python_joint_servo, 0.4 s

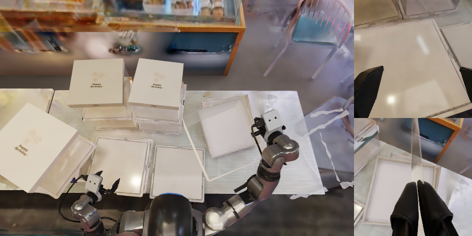R joints -97 -78 19 26 -7 70 90, 345 -302 384, 81 25 -53, 38 -92 14, 2. L joints 17 39 72 -47 -19 75 -78, 165 274 191, 76 -34 -56, -36 -93 7, 82. Camera 59 -10 1056, 40 0 -92, 0 -100 0
right.servo_j([-1.691, -1.366, 0.338, 0.459, -0.123, 1.214, 1.571])
right.gripper.move(0.002)
left.servo_j([0.305, 0.680, 1.256, -0.821, -0.340, 1.304, -1.367])
left.gripper.move(0.082)

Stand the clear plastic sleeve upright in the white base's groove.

right.servo_j([-1.738, -1.227, 0.512, 0.383, 0.199, 1.148, 1.601])
right.gripper.move(0.000)
